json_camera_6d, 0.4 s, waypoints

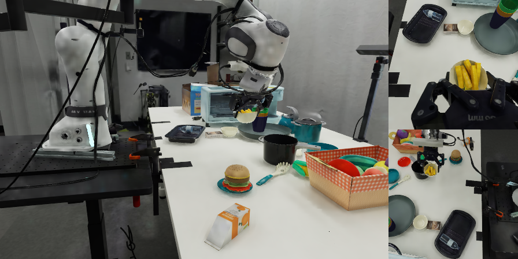R 188 -52 950, -10 64 76, 98 -8 20, 81. Camera 348, 0 -97 -25
{"arm": {"position": [0.188, -0.052, 0.950], "rotation": [-0.188, -0.762, 0.619, 0.977, -0.080, 0.198], "gripper": 0.081}}

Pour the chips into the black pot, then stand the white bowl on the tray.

{"arm": {"position": [0.239, -0.028, 0.908], "rotation": [-0.199, -0.776, 0.599, 0.967, -0.057, 0.247], "gripper": 0.042}}
